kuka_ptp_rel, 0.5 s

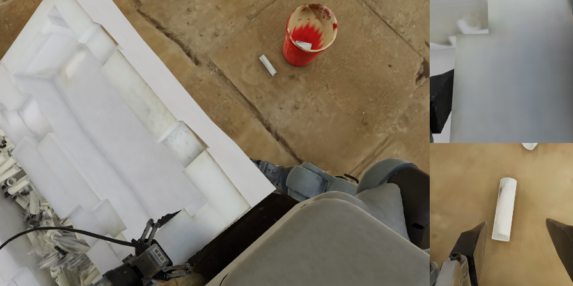R joints -101 74 19 104 -5 -26 -14, 239 -141 63, 50 28 -82, 49 -87 0, 52. L joints 101 -35 -52 -139 -33 16 68, 179 54 492, -2 -92 -40, -100 3 -2, 82. Camera 143 30 1331, 16 -14 -98, -65 -76 0

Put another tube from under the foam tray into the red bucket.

R: PTP_REL {A1 0.44, A2 -1.26, A3 -2.43, A4 -0.46, A5 2.01, A6 0.07, A7 2.83}
R: GRIP(51.8)
L: GRIP(71.2)
